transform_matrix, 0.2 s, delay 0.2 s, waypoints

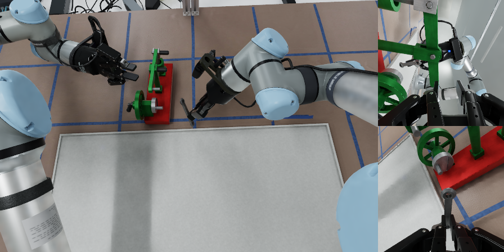R 531 2 72, -14 58 -80, 83 -37 -42, 10. L 617 162 177, -38 -92 7, 20 -1 98, 33. Camera 176 -4 792, 41 2 -91, -2 -100 -4
right matrix: 0.545 0.826 -0.143 0.531 0.722 -0.375 0.582 0.002 0.427 -0.420 -0.801 0.072; gripper: 0.010
left matrix: 0.903 0.200 -0.379 0.617 -0.385 -0.012 -0.923 0.162 -0.189 0.980 0.066 0.177; gripper: 0.033

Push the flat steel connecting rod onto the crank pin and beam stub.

right matrix: 0.150 0.988 -0.036 0.563 0.549 -0.053 0.834 0.057 0.822 -0.145 -0.550 0.112; gripper: 0.000
